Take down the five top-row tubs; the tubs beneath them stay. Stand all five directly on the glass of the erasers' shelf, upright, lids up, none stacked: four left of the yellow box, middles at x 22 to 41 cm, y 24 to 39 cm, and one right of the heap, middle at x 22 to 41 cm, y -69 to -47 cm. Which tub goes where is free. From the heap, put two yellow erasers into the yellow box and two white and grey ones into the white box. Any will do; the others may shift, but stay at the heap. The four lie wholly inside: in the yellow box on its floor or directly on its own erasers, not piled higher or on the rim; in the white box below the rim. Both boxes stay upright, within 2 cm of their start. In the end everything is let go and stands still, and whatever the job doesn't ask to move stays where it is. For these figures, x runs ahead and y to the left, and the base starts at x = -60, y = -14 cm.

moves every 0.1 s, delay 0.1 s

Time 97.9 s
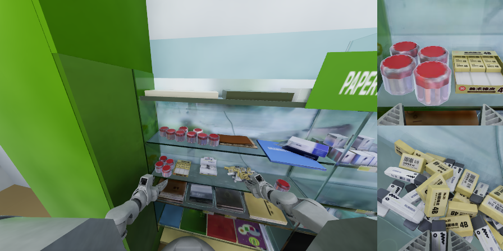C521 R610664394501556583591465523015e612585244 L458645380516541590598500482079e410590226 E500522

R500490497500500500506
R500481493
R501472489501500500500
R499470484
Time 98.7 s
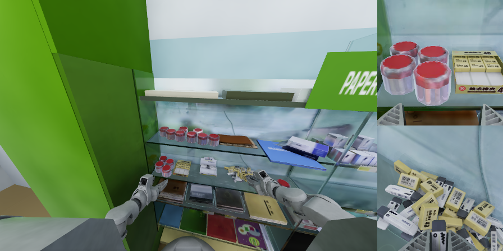C521 R609651391501555584590464523015e617579239 L458645380516541590598500482079e410590226 E500522

hold
hold
hold
hold
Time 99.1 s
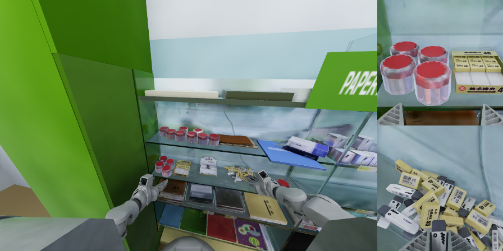C521 R609652390501555583591464523015e617579239 L458645380516541590598500482079e410590226 E500522

hold
R491499505500499502500
R481499509500498504500
R471499515500497506500
R468498517500497506500
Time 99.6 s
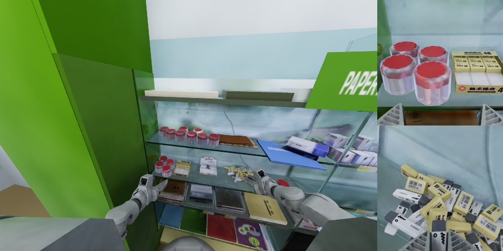C521 R603652392496556583592469525015e616581241 L458645380516541590598500482079e410590226 E500522

R467496519500497507500
R466496519500496507500
R466496520499496507500
R466496520499497507500
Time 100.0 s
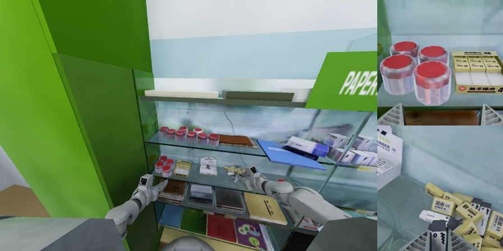C521 R592652398489556582593476529015e613584246 L458645380516541590598500482079e410590226 E500522

R466495520499497507500
R465496519499497507500
R465495520499497507500
R465495520499497507500
